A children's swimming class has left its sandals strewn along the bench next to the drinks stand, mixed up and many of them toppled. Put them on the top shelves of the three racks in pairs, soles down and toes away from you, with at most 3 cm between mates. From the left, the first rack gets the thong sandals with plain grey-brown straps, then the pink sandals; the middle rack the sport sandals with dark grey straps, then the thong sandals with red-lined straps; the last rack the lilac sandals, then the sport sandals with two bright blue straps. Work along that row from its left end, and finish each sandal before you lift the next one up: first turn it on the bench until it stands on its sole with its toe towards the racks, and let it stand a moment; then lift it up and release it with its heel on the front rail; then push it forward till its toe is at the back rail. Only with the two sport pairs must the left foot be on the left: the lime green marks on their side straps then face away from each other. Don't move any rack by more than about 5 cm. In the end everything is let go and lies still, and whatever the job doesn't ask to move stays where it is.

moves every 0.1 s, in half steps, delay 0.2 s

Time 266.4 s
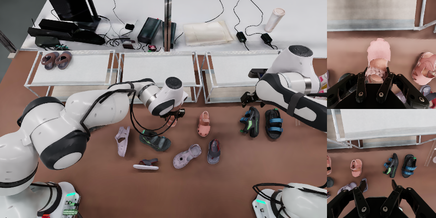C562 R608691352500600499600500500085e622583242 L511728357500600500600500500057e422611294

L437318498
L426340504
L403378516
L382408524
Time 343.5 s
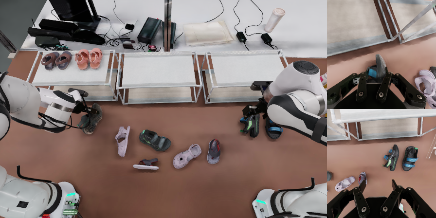C562 R608692337500600500600500500085e642584231 L395743373537590521590471467047e380590293

hold
hold
L499492497
L500488496
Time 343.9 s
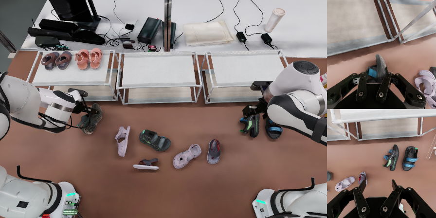C562 R608692337500600500600500500085e642584231 L394743373537590522590471467047e379590293

L499476493496500500490
L499462488492500503490
L497452472482494512490
L502442457475488517490
L510442448475482526490
L515446443478480530490
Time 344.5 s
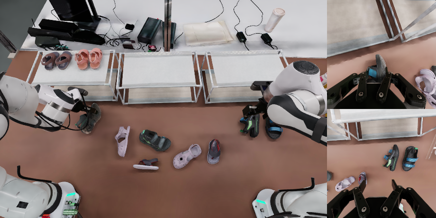C562 R608692337500600500600500500085e642584231 L392741372531594515592474469047e379589291

L516454450488480536490
L515462461495480541490
L515466472500480544490
L513470480504480545490
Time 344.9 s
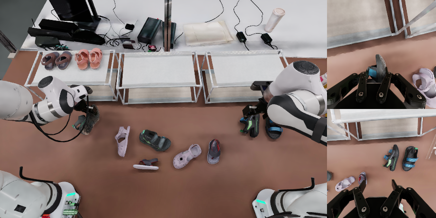C562 R608692337500600500600500500085e642584231 L393736366512599506597490478047e379586284

L514472482504480545490
L514472484502482545490
L512472497505486548490
L512472508509490552490
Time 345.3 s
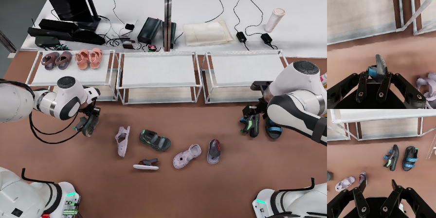C562 R608692337500600500600500500085e642584231 L395735363487599505598514486047e381585281

L512480518515492555490
L515490524519496556490
L518500528520498557490
L519506531521500560490
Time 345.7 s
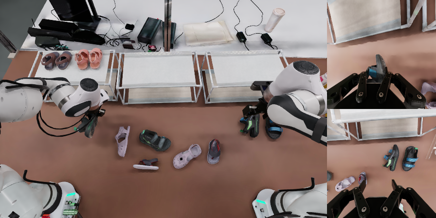C562 R608692337500600500600500500085e642584231 L396732362462592507592539490047e386586282

L518512532524500554490
L515514535526502549490
L509518535529502539490
L504520530529502533490
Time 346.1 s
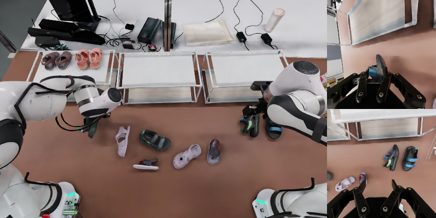C562 R608692337500600500600500500085e642584231 L397733363438578513578563493047e396591286

L503514528527502523490
L505506524523502517490
L505496522517502510490
L507488523515502507490
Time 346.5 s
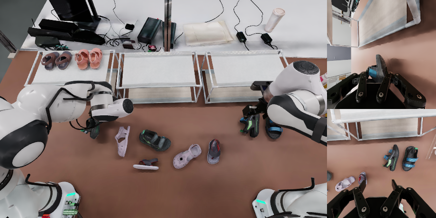C562 R608692337500600500600500500085e642584231 L397738364429567520568573498047e404596290

L508484521512502503537
L507484518512502503537
L508486517512502503537
L506490511510502502530
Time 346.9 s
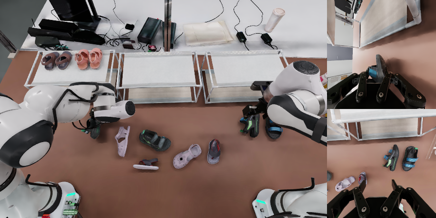C562 R608692337500600500600500500085e642584231 L397738365428566522567574500053e406597291

L507494503506502501517
L505498498
hold
hold
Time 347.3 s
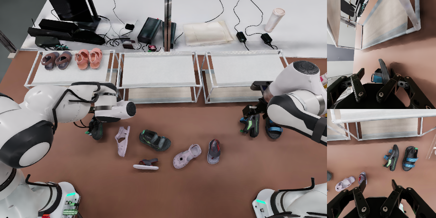C562 R608692337500600500600500500085e642584231 L398737367427564525566575502084e406598291

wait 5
L507500499
L518498499
L544496500
L567494502
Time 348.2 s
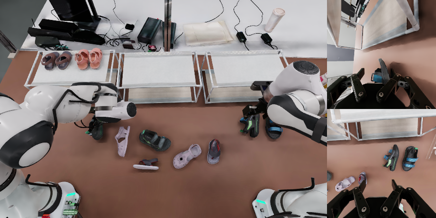C562 R608692337500600500600500500085e642584231 L398737367427564525566575502084e406598291

L587492502499498497500
L596494501497496497500
L585482501492500479500
L572468501489504462500
